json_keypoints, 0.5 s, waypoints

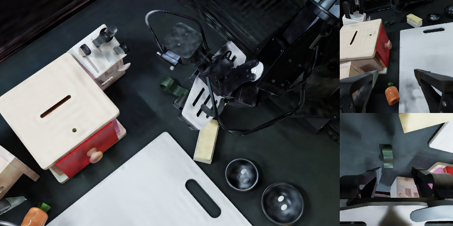R 104 -245 69, 55 17 -82, -29 96 0, 49. L 74 74 119, 15 -81 -56, -98 -3 -21, 61. Camera -110 -25 697, 30 -25 -92, -65 -76 0
{"right": {"points": [37.7, -264.9, 167.1, 113.8, -278.0, 68.9, 93.4, -211.9, 68.7]}, "left": {"points": [56.5, 171.2, 186.8, 34.9, 72.3, 110.7, 114.0, 75.0, 127.9]}}

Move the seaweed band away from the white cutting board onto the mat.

{"right": {"points": [46.9, -276.3, 159.6, 122.7, -289.2, 61.4, 102.8, -224.1, 61.0]}, "left": {"points": [56.5, 171.2, 186.9, 35.0, 72.2, 110.8, 114.1, 75.0, 128.0]}}
